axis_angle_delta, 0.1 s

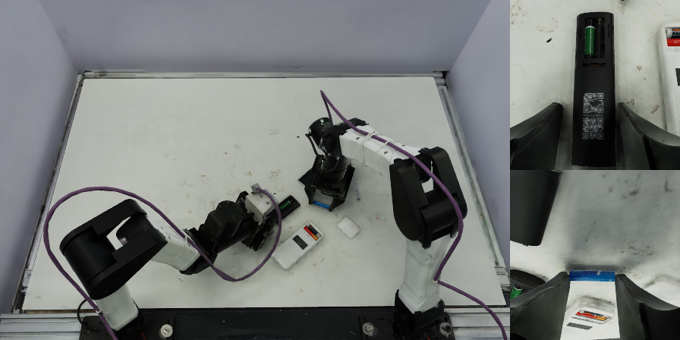R 308 -149 19, 2 0 -100, -37 -93 -1, 43. L 255 4 19, 58 -68 -45, -76 -65 -1, 56. Camera -153 26 947, 51 0 -86, -1 -100 0

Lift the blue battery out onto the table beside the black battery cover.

right position: 1.0 -0.4 0.7; rotation: -0.11 -0.70 -0.71 4.3; gripper: 3.2
left position: 0.0 -0.4 -0.3; rotation: -0.11 0.21 -0.97 1.1; gripper: 5.6
